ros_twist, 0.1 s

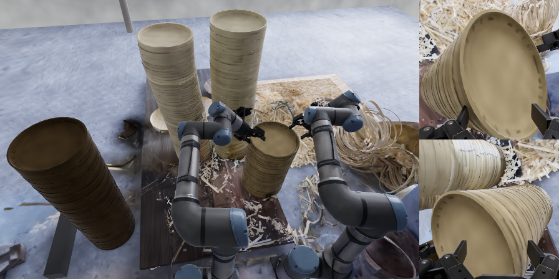R 532 -373 430, 16 56 -81, -35 -73 -58, 87. L 511 -165 431, -7 -69 -72, -48 -61 63, 88. Camera -244 202 1320, 67 -11 -74, -16 -99 0

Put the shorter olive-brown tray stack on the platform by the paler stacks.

right_twist: {linear: {x: -0.004, y: -0.008, z: -0.007}, angular: {x: 0.00, y: 0.00, z: 0.00}}
right_gripper: {position: 0.087}
left_twist: {linear: {x: -0.001, y: 0.006, z: -0.011}, angular: {x: 0.00, y: 0.00, z: 0.00}}
left_gripper: {position: 0.088}
